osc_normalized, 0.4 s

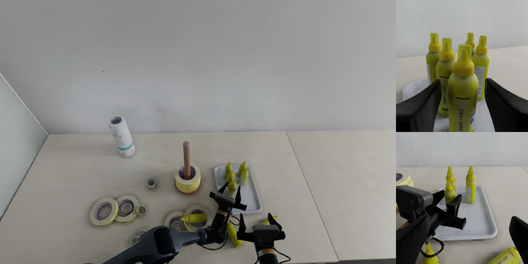R 181 -297 162, 96 -3 -27, -3 -100 0, 100. L 349 -247 74, 90 -43 -1, -43 -90 2, 52. Camera -92 -54 963, 66 -4 -75, -4 -100 2

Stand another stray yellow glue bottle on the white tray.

[0.000, 0.000, 0.000, 0.000, 0.000, 0.000, -1.00, -0.001, -0.002, -0.001, 0.007, -0.006, -0.008, -0.10]
